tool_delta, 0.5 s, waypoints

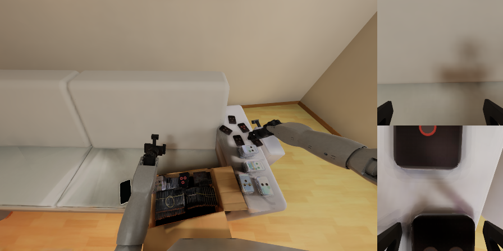R 484 726 520, -11 94 32, 96 1 28, 80. L -223 720 446, -8 59 80, 99 13 0, 89. Base. Camera 971, 0 75 66, 100 0 0

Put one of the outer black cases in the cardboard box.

R500499500500500500447 L500500500 B500500500
